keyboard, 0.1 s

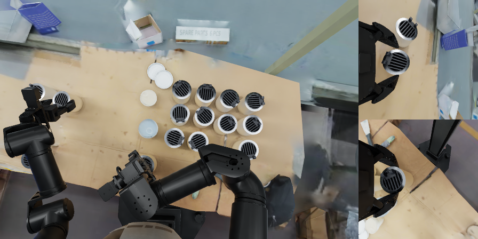R -139 880 -91, 0 100 0, -59 0 81, 83. L -536 959 202, 1 81 59, 100 1 -2, 92. Camera 980, 0 99 11, 100 0 0

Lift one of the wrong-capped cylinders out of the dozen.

R> d1 f4 s1 x20 L> a1 f3 w1
